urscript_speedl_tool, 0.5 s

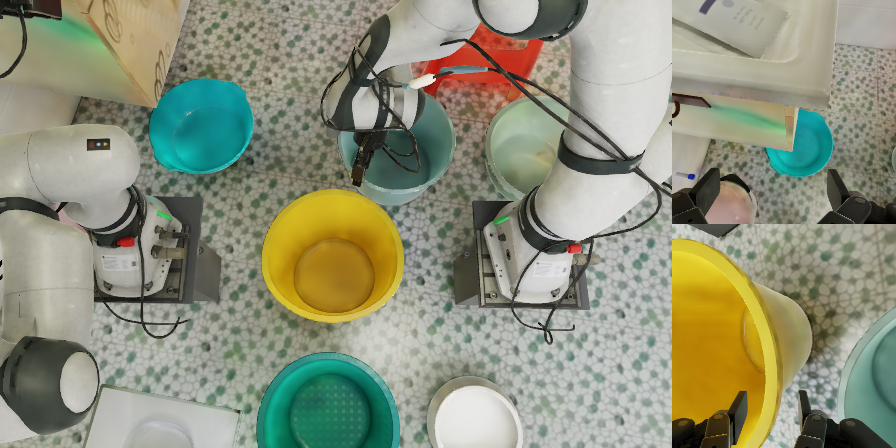R 55 1098 435, -15 90 -41, 31 43 85, 46. L -482 632 525, 0 87 49, 100 2 -3, 89. Camera 1457, 0 96 27, 100 0 0

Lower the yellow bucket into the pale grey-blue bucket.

speedl(in_tool([0.002, -0.004, 0.129, 0.01, 0.01, -0.01]), a=5) # right
rq_move(84) # right
speedl(in_tool([0.000, 0.000, 0.000, 0.00, 0.00, 0.00]), a=5) # left
rq_move(0) # left
